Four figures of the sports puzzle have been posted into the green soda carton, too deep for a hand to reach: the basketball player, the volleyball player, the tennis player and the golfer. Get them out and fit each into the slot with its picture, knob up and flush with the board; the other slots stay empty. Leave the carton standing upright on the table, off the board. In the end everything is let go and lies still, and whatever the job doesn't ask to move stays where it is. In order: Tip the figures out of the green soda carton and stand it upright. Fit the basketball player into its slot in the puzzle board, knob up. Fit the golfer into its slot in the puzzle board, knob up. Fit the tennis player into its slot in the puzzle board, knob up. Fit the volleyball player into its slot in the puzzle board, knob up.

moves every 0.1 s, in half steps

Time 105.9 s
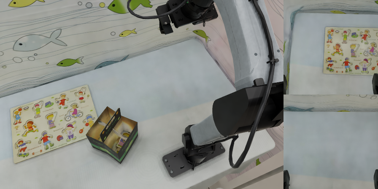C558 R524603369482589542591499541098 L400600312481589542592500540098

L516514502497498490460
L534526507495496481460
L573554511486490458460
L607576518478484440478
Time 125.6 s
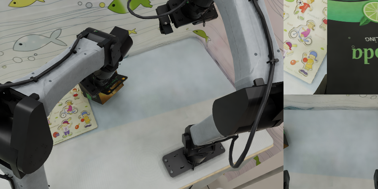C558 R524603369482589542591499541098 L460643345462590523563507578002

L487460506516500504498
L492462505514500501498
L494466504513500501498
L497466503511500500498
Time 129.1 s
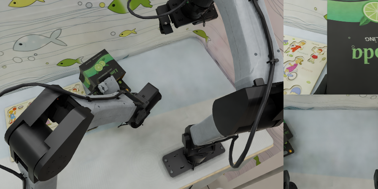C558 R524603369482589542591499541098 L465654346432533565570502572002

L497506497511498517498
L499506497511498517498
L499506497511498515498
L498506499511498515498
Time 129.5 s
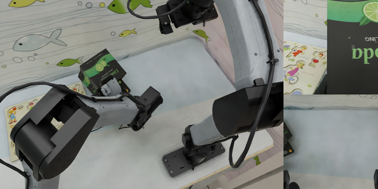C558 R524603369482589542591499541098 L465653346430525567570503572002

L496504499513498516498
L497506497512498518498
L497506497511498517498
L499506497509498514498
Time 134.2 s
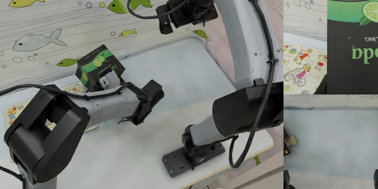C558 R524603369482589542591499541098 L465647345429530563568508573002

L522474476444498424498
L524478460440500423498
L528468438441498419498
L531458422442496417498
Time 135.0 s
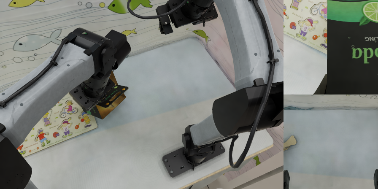C558 R524603369482589542591499541098 L462635327475596511563508577002

L547484400448496413498
L551486397448496413498
L546492410456500425498
L544496425464502439498
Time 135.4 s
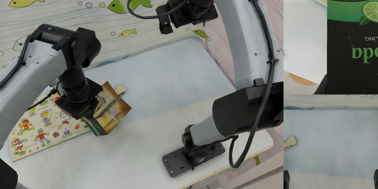C558 R524603369482589542591499541098 L464634315510599486560505580002

L539494451481504456498
L532490467490504470498
L524488477495502481498
L517488483497502486498
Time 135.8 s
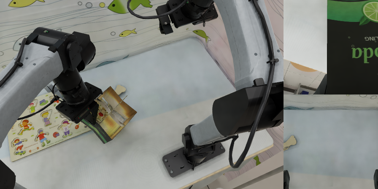C558 R524603369482589542591499541098 L466635312520596481562503579002

L515490484498500489498
L512490485498500489498
L510492487497500490498
L506494491498500495498
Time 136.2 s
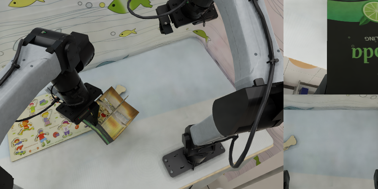C558 R524603369482589542591499541098 L467634310524595480562501579002

L502498494
hold
hold
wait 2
L497502501503502493498
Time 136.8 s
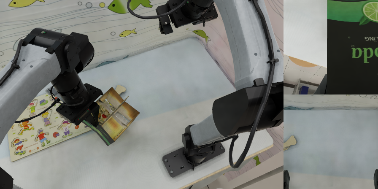C558 R524603369482589542591499541098 L468633310525595479562501579002

L497504501504502484498
L496508505509504467498
L498508510514508454498
L501512509514510443498
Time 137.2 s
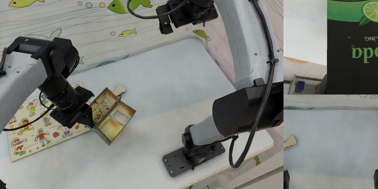C558 R524603369482589542591499541098 L465635310536591482560492580002

L508514507516514437498
L514514508517516434498
L520512510521516431498
L522506515523516430498
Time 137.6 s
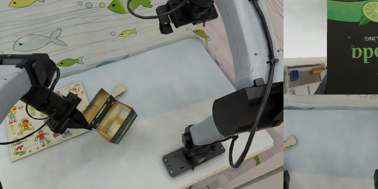C558 R524603369482589542591499541098 L463640310564575486555467577002

L523506518523514430498
L524506520523514430498
L524504522524512428498
L521500523523508440498
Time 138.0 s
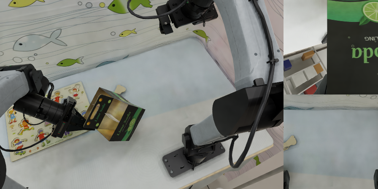C558 R524603369482589542591499541098 L465642311583554486546448572002

L518500520522506450498
L514494518519502469498
L509496514514500480498
L506498511507498488498
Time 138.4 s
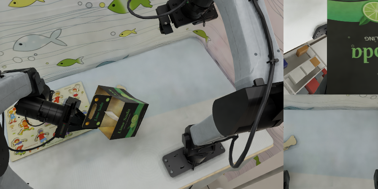C558 R524603369482589542591499541098 L466642312591540488538434565002

L505502510504498491498
L503502510500498494498
L503504508498498493498
L502504507
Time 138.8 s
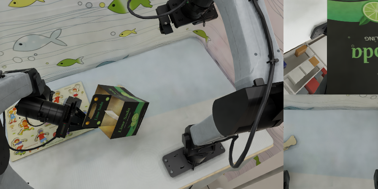C558 R524603369482589542591499541098 L467642312592538488536433565002

L500502504
hold
hold
hold
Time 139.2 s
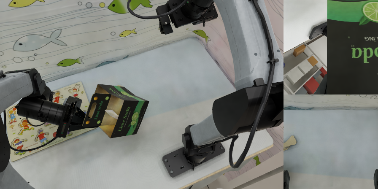C558 R524603369482589542591499541098 L467643313593536489534432565002

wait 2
L497498501497500512498
L495494502496500522498
L488490504489500545498
L484480507487502566498
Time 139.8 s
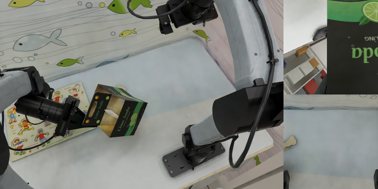C558 R524603369482589542591499541098 L466642314588545487541439568002

L484472509485502582498
L484476507480500591498
L483478506476496594498
L482478508479494597498
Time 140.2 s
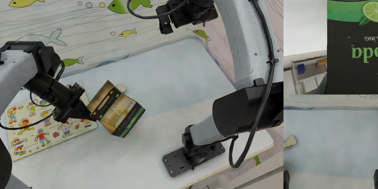C558 R524603369482589542591499541098 L466636315563574478563467570002

L480480524496492593498
L478488539508490589498
L476494551523488584498
L476492557536490578498
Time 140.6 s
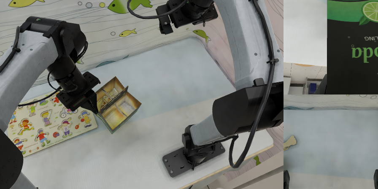C558 R524603369482589542591499541098 L467633320530594481572491569002

L476494566546492576498
L476494572551492573498
L478498573553492574498
L475498574554492575498
